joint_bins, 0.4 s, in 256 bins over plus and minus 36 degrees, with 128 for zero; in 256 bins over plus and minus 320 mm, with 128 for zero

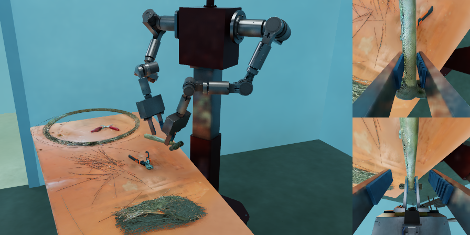R joints 129 -96 38 73 39 -86 -36, 321 -76 215, 0 35 -94, -100 0 0, 62. L joints -108 -106 149 -68 -19 71 32, 319 -13 168, 0 -38 -92, -100 0 0, 19. Torso joints 376. Base. Head -33 57. Camera 1517 880 839, -77 -54 -34, -58 82 0

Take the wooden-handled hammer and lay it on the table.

128 128 128 128 128 128 128 218 143 125 120 127 157 123 92 0 128 128 128 128 128 128
